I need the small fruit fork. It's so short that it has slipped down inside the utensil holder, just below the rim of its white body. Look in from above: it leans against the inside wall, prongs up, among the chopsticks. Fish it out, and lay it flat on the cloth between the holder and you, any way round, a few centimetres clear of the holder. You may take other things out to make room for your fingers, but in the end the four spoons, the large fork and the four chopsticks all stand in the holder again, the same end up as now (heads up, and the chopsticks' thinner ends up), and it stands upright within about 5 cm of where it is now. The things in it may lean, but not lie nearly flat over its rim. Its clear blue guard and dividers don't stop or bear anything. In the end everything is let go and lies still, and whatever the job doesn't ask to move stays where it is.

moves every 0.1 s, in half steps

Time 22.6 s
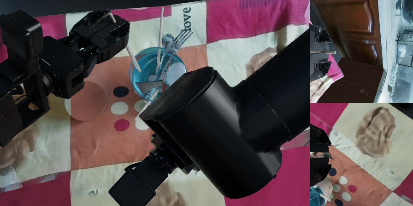C574 R512680277498600502428497569010e573574299 L488644330560534573580486441004e420641210

R502578500510486487492 L507544497
R504548501506492491492 L505530497
R504548501506492491492 L503530496
R501562506510488489492e457546493 L504534499
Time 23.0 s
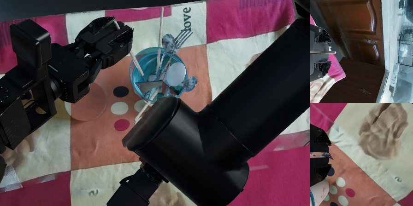C574 R511689278502600508423497564010e563578298 L489649330560534573580486441004e421641208

R504576501510486487492e451558488 L505544497
R507550495504494490492 L505528497
R506550499506494491492 L502528498
R501564506510488489492 L504532499
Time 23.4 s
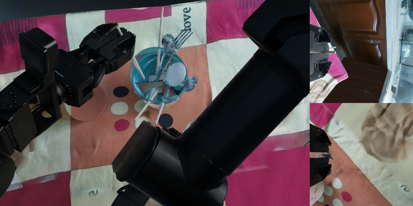C574 R510701280507598516418497558010e556587296 L490655329560534573580486441004e421642206

R507574495508488487492 L505542497
R514554486502494490492 L505528497
R512546486501496494492 L500526498
R503542496503496496492 L500524500499500496496
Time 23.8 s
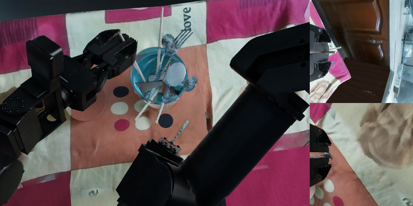C574 R509711281511597522414498551010e556603292 L490660329560535572580486441004e422642205

R509542491501498494492 L498526500
R505534493 L496524499498500498496
R506530491 L496522499499500496496
R503524492 L496522499
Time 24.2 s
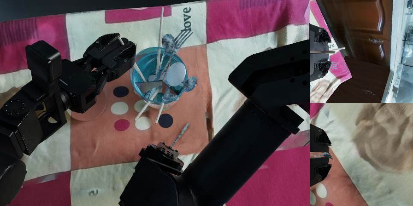C574 R510719280513596523414499551010e557611289 L489665329561533572579483441004e423643203

R503514494 L498516500
R503512494 L498512500498500498496
R503516492e514526490 L498512500
R503518492e516530488 L496516501
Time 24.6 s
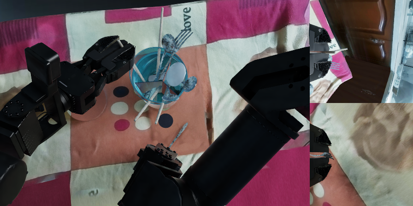C574 R509721280512596524414499550010e558614288 L489667329561533572579481441004e423643203

R510522489 L498516502498498498496
R507516493 L498514500e511506496
R505510495 L500508500
R505506497 L498504502
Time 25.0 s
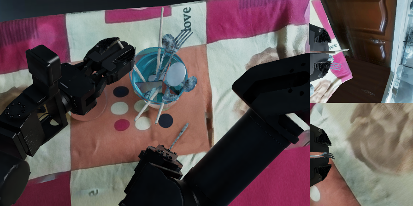C574 R510723279513597523414499551010e559616287 L489669329561533572579480442004e425644202

R505504497 L496502501
R505504497 L498502500
R505504497
R505504497
R505502497
R503500496
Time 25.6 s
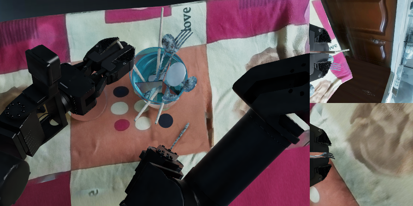C574 R510723279513597523414500551010e559616287 L489669329561533572579480442004e425644202

hold
hold
R501502496498498500520 L498502502500500498526
R503502496498498498520 L498502502498500498526
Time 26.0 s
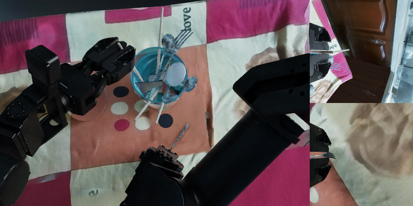C574 R510723279513597522414500550012e559616287 L489669329561532572579480442007e425644202

R499474492500498498516 L479492478498500498521
R496446487500500500508e503484509 L462480457500500500509
R491456491e509494506 L469486469
R514464486495504505500 L469488467
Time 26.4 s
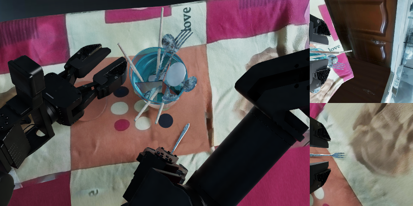C574 R511716277513597521414501550028e561614288 L483667323561533572579479442029e421641195

R535456481491510507500 L458484457
R538450478489510508500 L451486454
R538452478488508510500 L451488452
R542454476488510510500 L449488449
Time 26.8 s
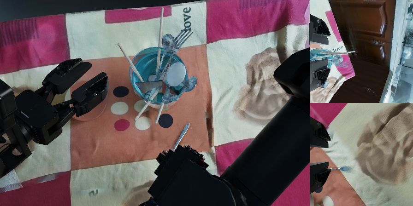C574 R520708272509599513417501556029e574612291 L474664314561532572579479442029e416635186

R542456480489510508500e581496499 L449488451
R524470488493506507500e558500495 L465492466
R523478483493504505500 L472494473
R521476485493504505500 L474492473
